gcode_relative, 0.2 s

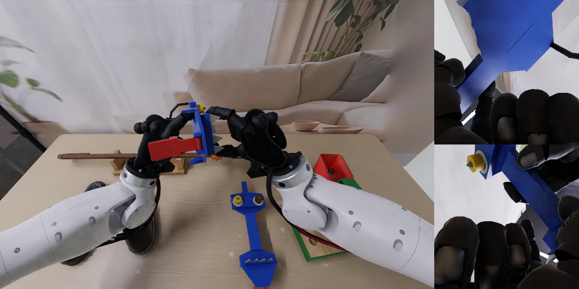R 435 4 384, 4 100 -6, -58 -2 -81, 38, tips -19 -126 203, 2 -175 207, -4 -124 119, -5 -129 104, 21 -117 96. L 478 33 359, 24 -97 1, 49 12 86, 28, tips -18 138 204, 4 168 192, -4 128 108, 4 136 94, 15 128 80. Camera 161 -10 622, 70 1 -72, 0 -100 -1

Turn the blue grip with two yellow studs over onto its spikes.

T1 G91 G1 X-5.1 Y-6.2 Z7.4 A-3.2 B-2.6 C0.7 S39.7
T2 G91 G1 X0.0 Y0.0 Z0.0 A0.0 B0.0 C0.0 S0.0
